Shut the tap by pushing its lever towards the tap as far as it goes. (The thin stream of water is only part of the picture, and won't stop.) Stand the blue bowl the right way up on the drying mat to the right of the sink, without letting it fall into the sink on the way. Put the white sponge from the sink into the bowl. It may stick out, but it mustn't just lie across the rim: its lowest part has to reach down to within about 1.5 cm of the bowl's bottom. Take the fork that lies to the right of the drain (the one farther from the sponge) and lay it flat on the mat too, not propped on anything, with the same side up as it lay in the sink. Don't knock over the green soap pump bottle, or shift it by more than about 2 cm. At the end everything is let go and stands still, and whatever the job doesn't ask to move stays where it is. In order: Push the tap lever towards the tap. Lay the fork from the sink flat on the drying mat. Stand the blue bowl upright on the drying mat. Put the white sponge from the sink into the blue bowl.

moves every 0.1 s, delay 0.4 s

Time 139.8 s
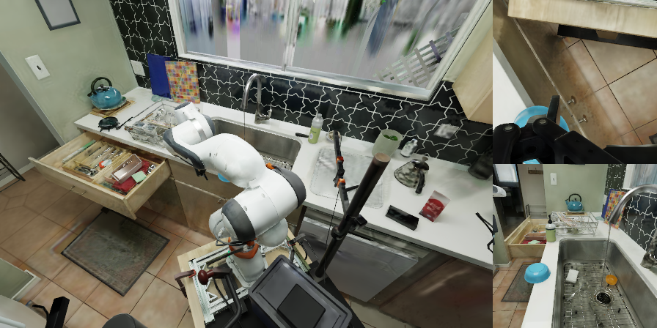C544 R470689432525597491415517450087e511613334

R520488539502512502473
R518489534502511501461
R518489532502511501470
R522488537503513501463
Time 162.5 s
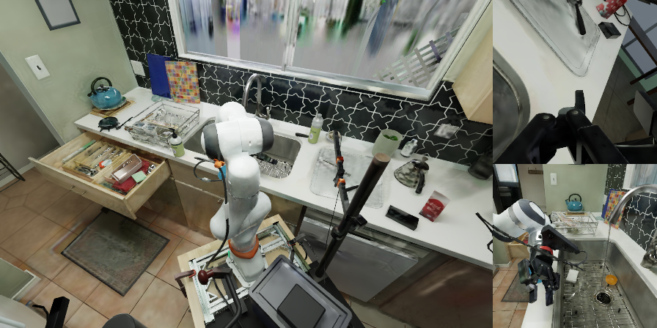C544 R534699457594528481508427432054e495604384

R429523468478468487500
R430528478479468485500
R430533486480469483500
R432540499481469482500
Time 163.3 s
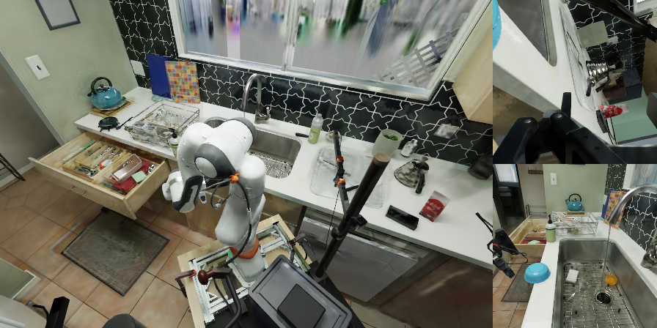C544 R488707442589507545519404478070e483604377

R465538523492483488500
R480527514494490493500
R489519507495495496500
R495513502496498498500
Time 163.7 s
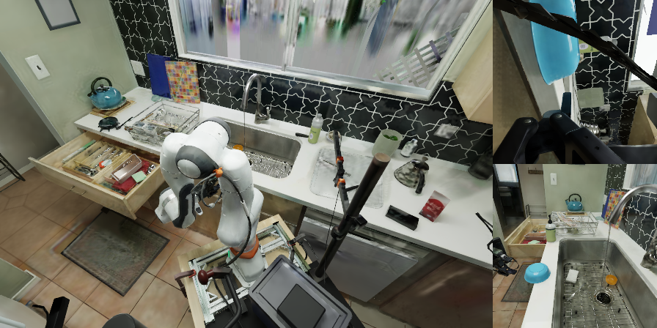C544 R469718449570500571506400494070e468609382

R498510501497499499500
R499509500497500499500
R500509500497500499500
R500508500
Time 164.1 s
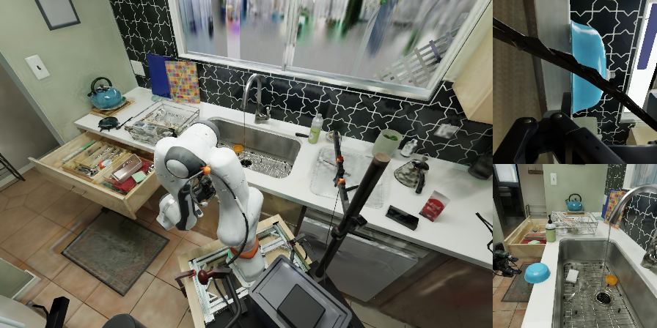C544 R464722453565498576501400497070e460612385

R501506500
R501504501
R501502501
hold
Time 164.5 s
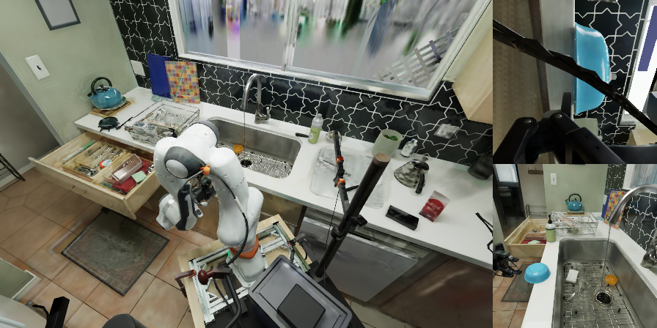C544 R464723453564499577500400499070e460613385

hold
hold
hold
hold
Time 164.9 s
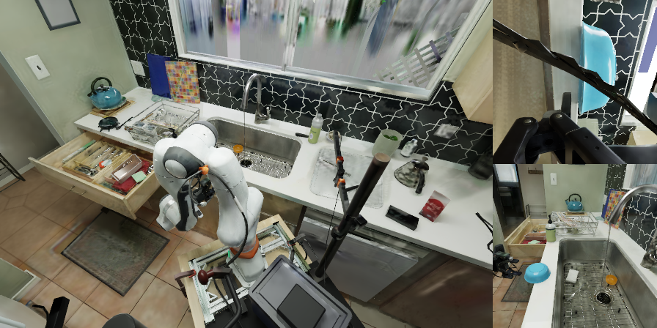C544 R464725452564500577500400500070e459613386

hold
R504501507
R508502514
R512503519
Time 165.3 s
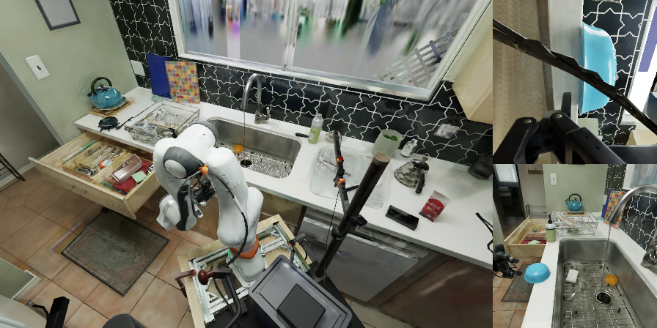C544 R464725453564500576500400500070e459613386

R517504520
R520505519
R521504518
R521504517
R520504516
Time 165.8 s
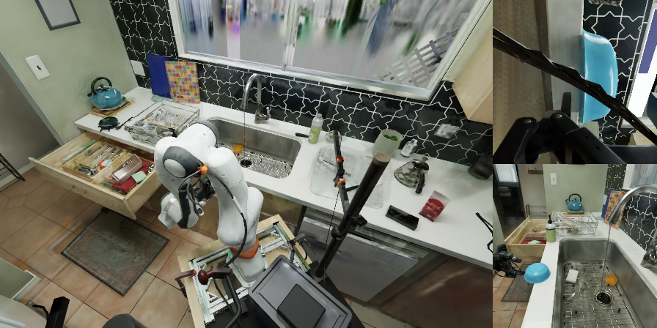C544 R465725457564499577500400499070e459614387

R516503510
R511503504
R507502500500500501460
R505502499500500501460
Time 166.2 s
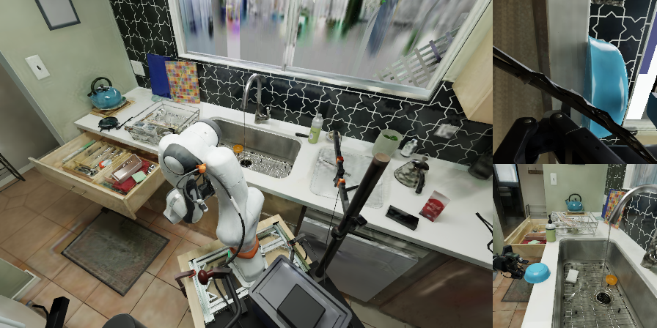C544 R470726464564499577499400500070e460614390

R505502498500500501460
R505502498500500501460
R505501499500500501460
R504501499500500501460
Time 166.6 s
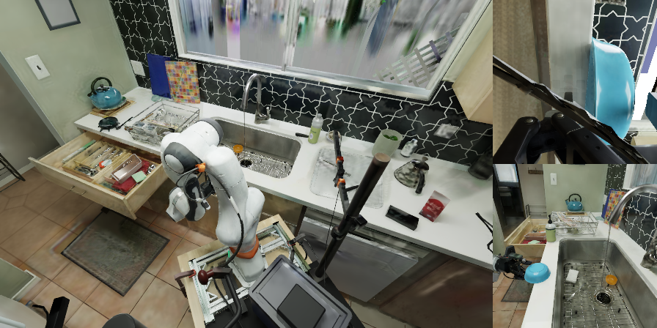C544 R471726465564499576499400500058e460614390

R504501498500500501460
R503502498500500501460
R502502497
R502502497
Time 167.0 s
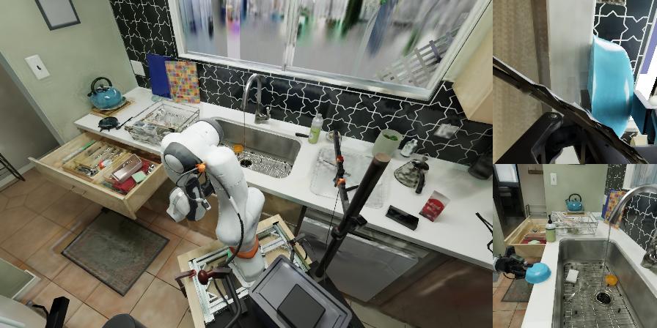C544 R472726465564499577499400500041e460614391

R502502497
R502502497
R502502497
R502502497
R500499496
R499496494
R498492493
R498489492
R498485493
R499482494
R500479494
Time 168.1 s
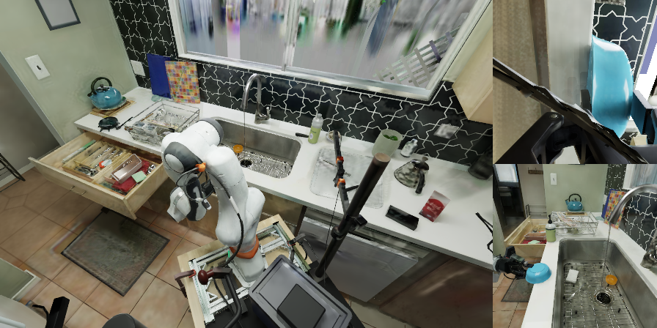C544 R472726465564499577499400499040e461613390

R500478495
R501481494
R501484494
R502488494
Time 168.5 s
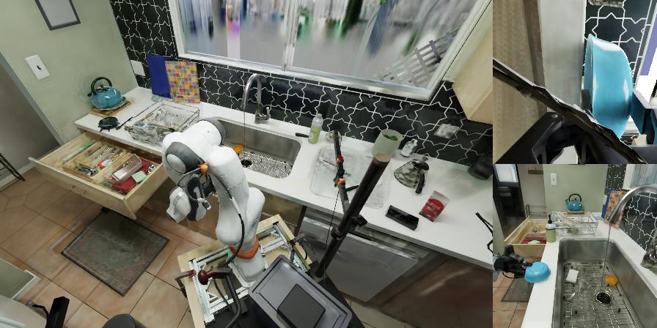C544 R471724465563499577500400499040e463612389

R501490494
R501491495
R501491495
R501491496
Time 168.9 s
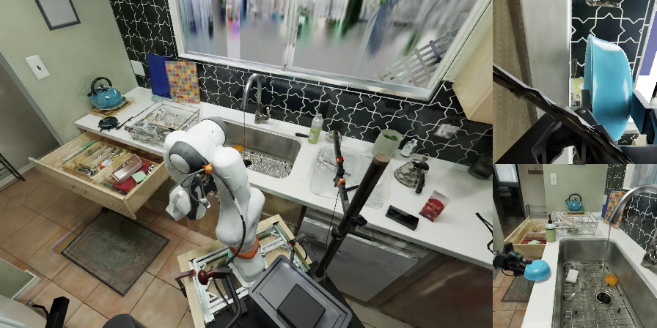C544 R471721464563500578501400499040e466610387

R501493497
R501496498
hold
hold
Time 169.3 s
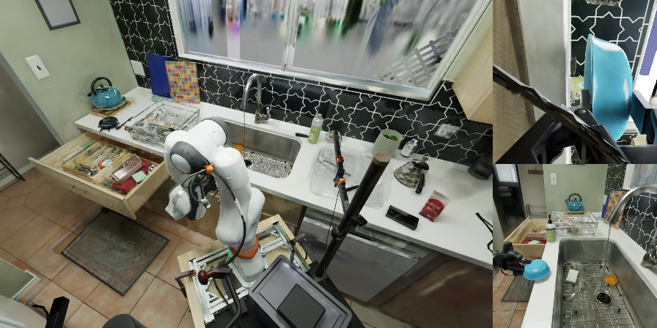C544 R471720464564500577500400500040e467610387

hold
hold
hold
R496490497
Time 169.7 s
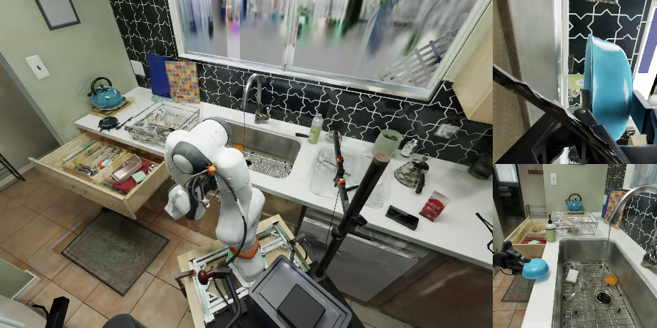C544 R472719463564500577500400500040e468609386

R493479493
R497464491505502501490
R502452490509504503490
R517445492518507505490
R530443495525509506490
R540447497532511508490
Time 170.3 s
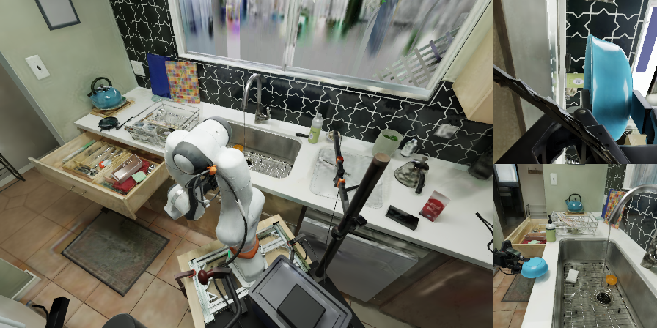C544 R471715462565498576499400498040e470608384

R547453499536511509490
R550461502539511510490
R550466503540511510490
R548474504541510509490
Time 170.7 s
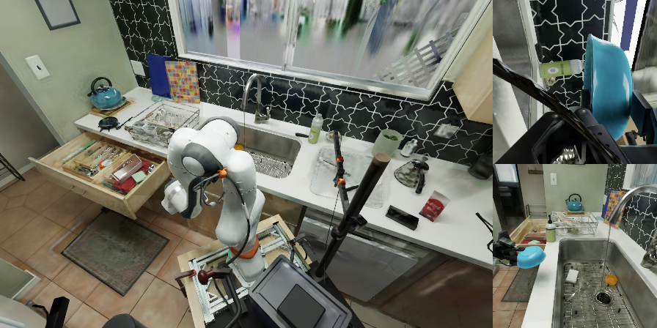C544 R477697460572484568501403476040e476606381

R546479506542510509490
R545487508543510508490
R545492509543511507490
R545497509543512506490
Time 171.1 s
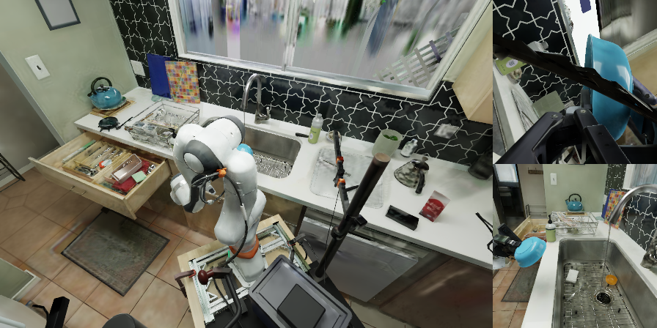C544 R494684459582469548504419441040e478606383

R546500508544513506490
R546503508544513505490
R547505509544514504490
R548506509544515502490
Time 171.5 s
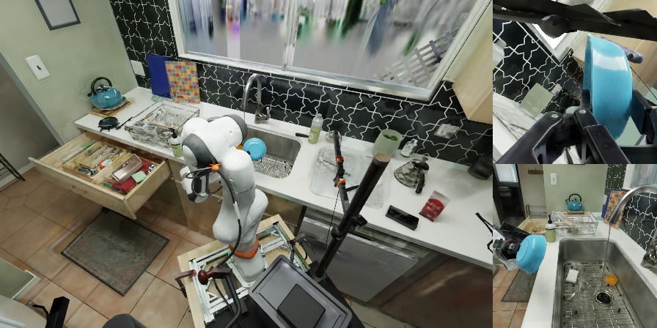C544 R510679459589462524501449414040e478607390

R549509510544515502490
R551513510544515501490
R553515510544515500490
R555517509544515499490
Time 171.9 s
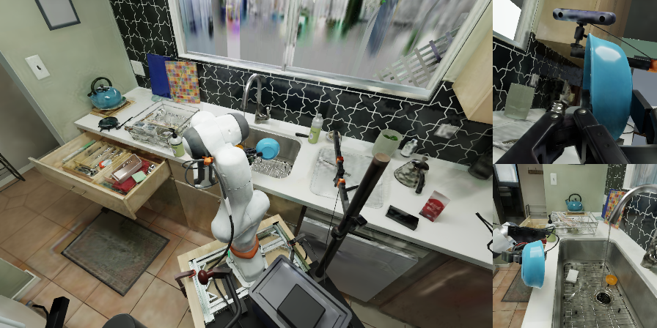C544 R525679459593464494489487401040e478610398

R556519509544514498490
R558522508544514497490
R559524508544513496490
R561527508544513494490
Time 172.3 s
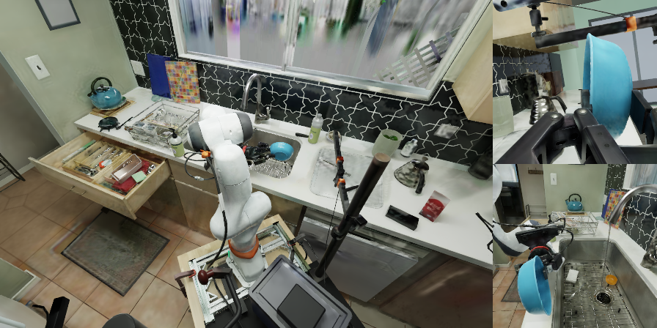C544 R542682458591475466472526408040e481612405

R563530508544513493490
R565531509544512493490
R566532510544512493490
R567531511543513493490
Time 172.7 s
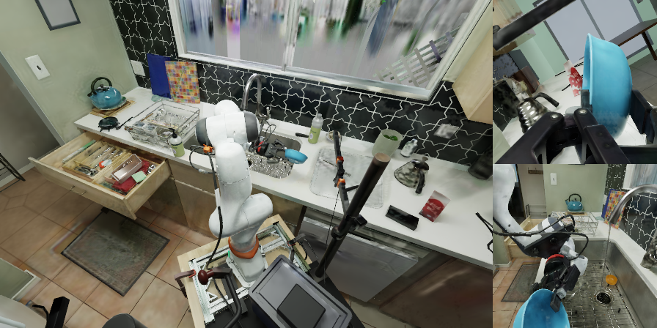C544 R560688458584494446460560431040e487613409

R568529512543513493490
R569528514542514493490
R570526515542515493490
R565524515537515494490
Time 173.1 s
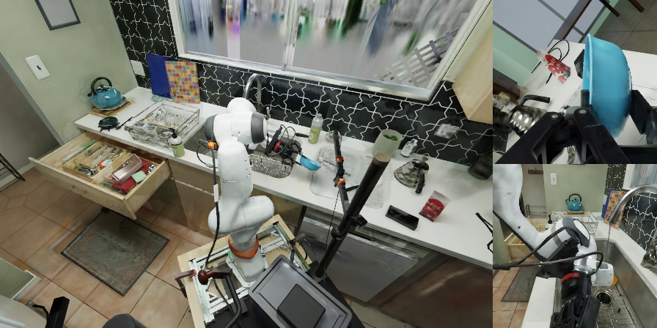C544 R580698457576518438454583468040e494613411

R561523515533515494490
R547524512523511495490
R536526510515508495490
R524526507508504494490
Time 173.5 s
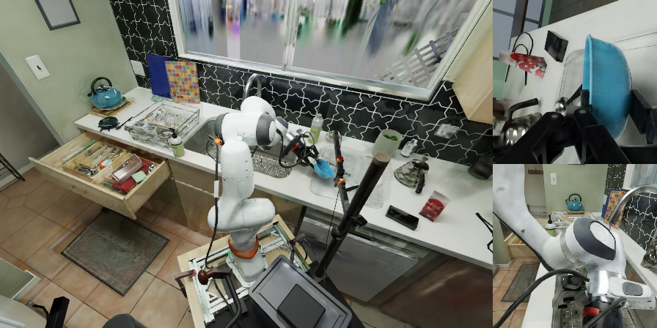C544 R600706458567543439454588512040e501614412

R518526506504502494490
R513518507502501495490
R510511507502501495490
R508505507502501496490
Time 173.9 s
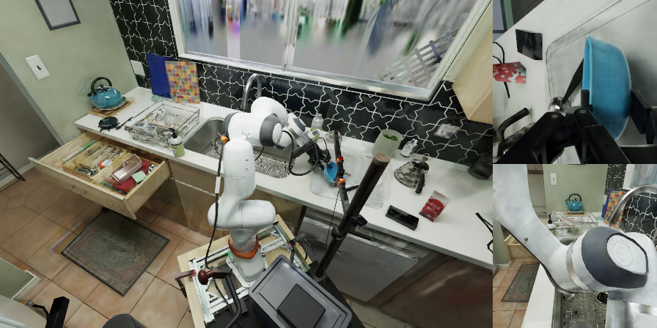C544 R612713458561555443457584534040e506616415

R508502507502501496490
R508501507502501496490
R508501507502501496490
R508501506501500497490
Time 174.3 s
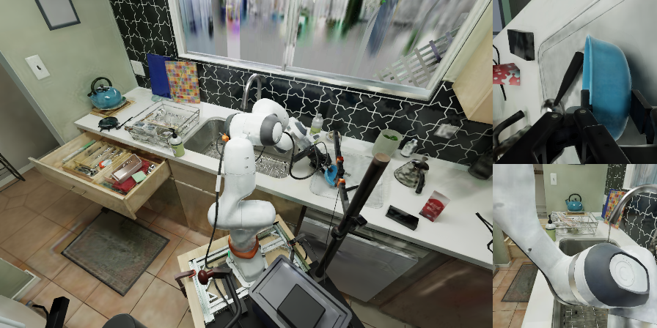C544 R612717457561554443458584534039e506617417

R505501505
R503500503
R500500502
hold
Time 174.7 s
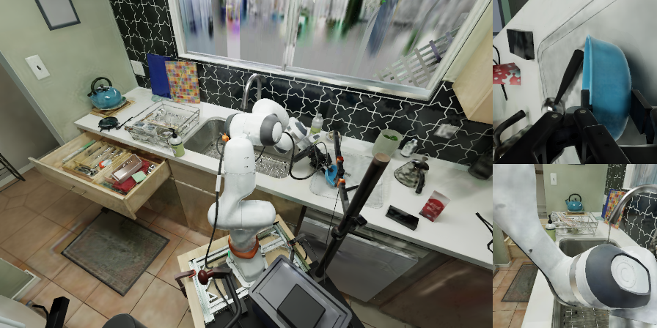C544 R614717459562554443459584536039e507618418

R498499500
R499499499
hold
hold
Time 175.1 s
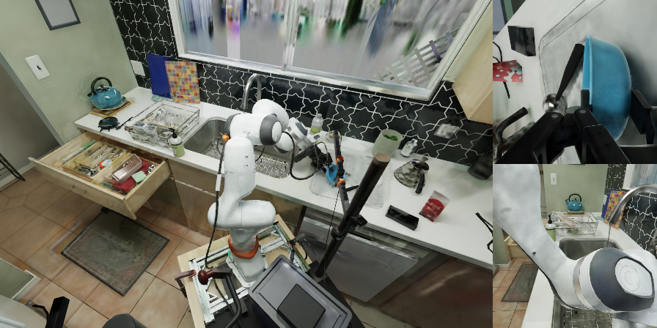C544 R615718459563553443460585535039e506619419

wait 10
R498500499500500500518
R498500499500500500518
R499499500500500500518
R499499500500500500512
